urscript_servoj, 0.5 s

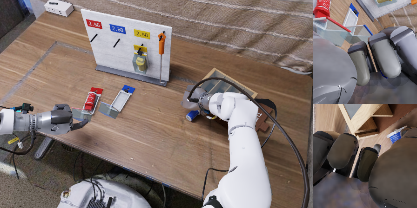R joints 5 -58 -74 -70 -98 34 -33, 641 -303 60, 39 -17 -91, -41 -91 0, 46, tips -17 -139 238, -14 -190 237, 4 -138 136, 28 -137 128, 37 -151 114. L joints 74 58 12 -139 128 -32 3, 425 118 115, 88 15 -45, 17 -99 0, 70, tips -64 130 223, -62 209 223, -24 140 125, -1 144 121, 16 150 113. Camera 84 -330 901, 52 18 -84, 33 -94 0
servoj([0.0922, -1.0123, -1.2974, -1.2131, -1.7051, 0.5996, -0.5692]) # right
rq_move(131) # right
set_thumb([-0.017, -0.139, 0.238]) # right
set_index([-0.014, -0.190, 0.237]) # right
set_middle([0.004, -0.138, 0.136]) # right
set_ring([0.028, -0.137, 0.128]) # right
set_little([0.037, -0.151, 0.114]) # right
servoj([1.2942, 1.0037, 0.2171, -2.4301, 2.2408, -0.5616, 0.0539]) # left
rq_move(68) # left
set_thumb([-0.064, 0.130, 0.223]) # left
set_index([-0.062, 0.209, 0.223]) # left
set_middle([-0.024, 0.140, 0.125]) # left
set_ring([-0.001, 0.144, 0.121]) # left
set_little([0.016, 0.150, 0.113]) # left

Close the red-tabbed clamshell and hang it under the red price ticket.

servoj([0.0904, -1.0123, -1.2985, -1.2132, -1.7054, 0.5979, -0.5703]) # right
rq_move(124) # right
servoj([1.2806, 0.9977, 0.2790, -2.3837, 2.3434, -0.4953, 0.0905]) # left
rq_move(61) # left
